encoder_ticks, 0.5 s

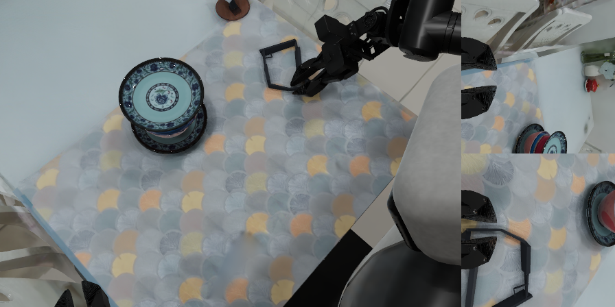R joints -7 -58 26 -95 -26 25 36, 437 -304 18, 38 48 -79, 79 -62 0, 20. L joints 19 10 28 -155 -14 74 -55, 379 332 232, 79 -22 -57, -27 -96 -1, 21. Camera 160 209 970, 26 -27 -93, -72 -70 0
1971,1383,2348,966,1747,2333,2459,20,2268,2163,2363,285,1884,2893,1424,21

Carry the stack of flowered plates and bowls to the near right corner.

2003,1340,2329,931,1740,2307,2454,20,2328,2159,2321,345,1879,2672,1468,21
